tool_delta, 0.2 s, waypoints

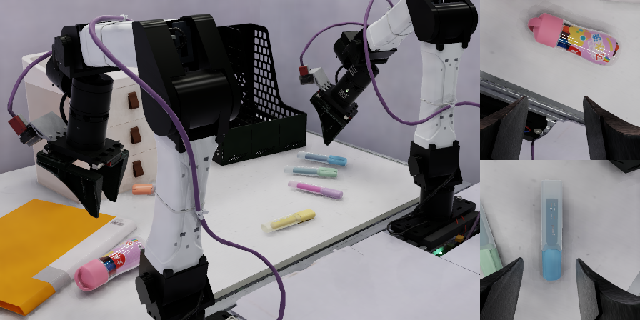R 211 507 1433, -52 81 25, 42 -1 91, 49. L -217 428 900, -21 97 7, 31 0 95, 53. Camera 580, 0 37 93, 100 0 0

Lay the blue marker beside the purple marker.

R500501500500500501499 L500500500499499500499
